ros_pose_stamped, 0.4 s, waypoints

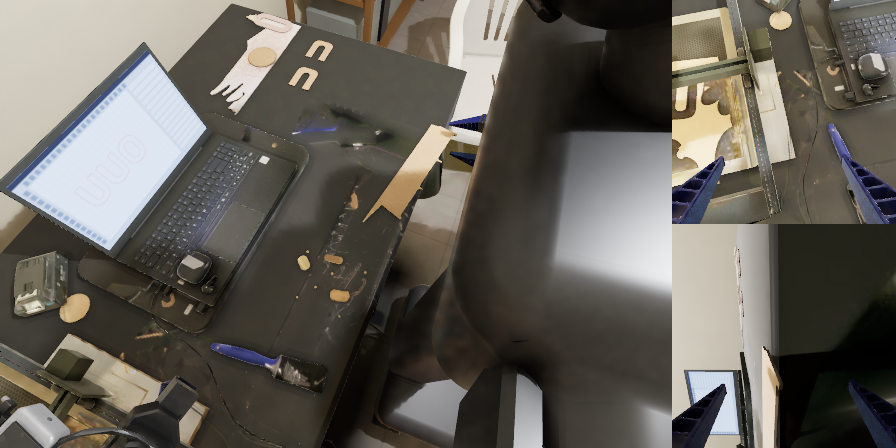R 58 -448 -4, 94 -17 -29, -30 -2 -95, 103. L 350 316 216, 57 -17 -80, -26 -97 2, 103. Camera 132 204 698, 15 -42 -90, -94 -35 0
right_pose: {position: {x: 0.0579, y: -0.4482, z: -0.0042}, orientation: {x: -0.536, y: 0.600, z: -0.469, w: 0.364}}
right_gripper: {position: 0.1034}
left_pose: {position: {x: 0.3503, y: 0.3157, z: 0.2163}, orientation: {x: 0.942, y: -0.122, z: 0.309, w: 0.048}}
left_gripper: {position: 0.1034}

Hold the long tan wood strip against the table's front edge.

right_pose: {position: {x: 0.0619, y: -0.4328, z: 0.0018}, orientation: {x: -0.486, y: 0.587, z: -0.496, w: 0.416}}
